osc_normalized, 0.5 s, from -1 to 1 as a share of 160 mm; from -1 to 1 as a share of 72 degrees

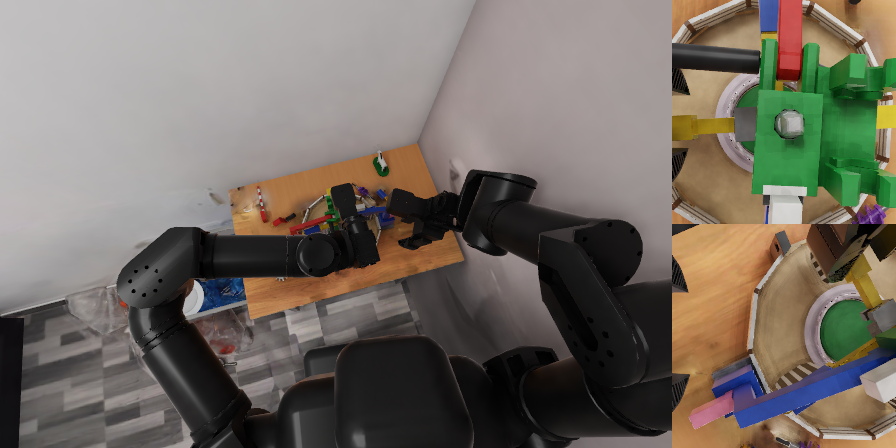R 372 -152 123, 11 26 -96, 94 -35 2, 52. L 361 -2 108, 21 3 -98, 11 -99 -1, 34. Camera 163 52 908, 31 -4 -95, -15 -99 -1

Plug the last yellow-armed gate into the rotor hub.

[0.000, 0.000, 0.000, 0.000, 0.000, 0.000, -0.11, 0.003, 0.126, 0.004, -0.005, 0.004, -0.221, 0.26]
